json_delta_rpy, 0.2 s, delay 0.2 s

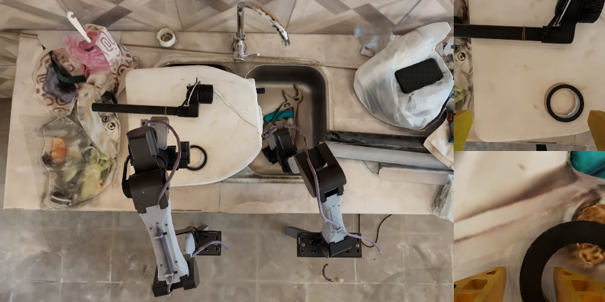R 350 -59 -152, 37 26 -89, 57 -82 0, 37. L 272 280 312, 49 2 -87, 3 -100 -1, 94. Camera 113 107 1343, 14 0 -99, 2 -100 0

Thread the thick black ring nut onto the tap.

{"right": {"position": {"x": 0.9, "y": 0.1, "z": 2.2}, "rotation": {"roll": 0.3, "pitch": 0.0, "yaw": -0.2}, "grip": 0.34}, "left": {"grip": 0.96}}
